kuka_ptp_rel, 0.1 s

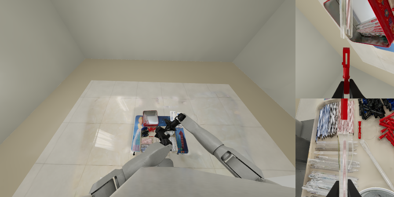R joints -14 -32 41 72 3 -10 76, 414 -129 164, -33 64 -69, 92 7 -38, 9. L joints 1 14 -59 -90 -119 44 63, 423 -34 224, 79 23 -57, -59 53 -61, 6. Torso joints -275. Base. Camera 158 59 1029, 60 0 -80, 0 -100 0

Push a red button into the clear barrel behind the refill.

R: PTP_REL {A1 -0.04, A2 0.02, A3 0.00, A4 0.07, A5 0.01, A6 -0.24, A7 0.00}
R: GRIP(0.0)
L: GRIP(0.0)
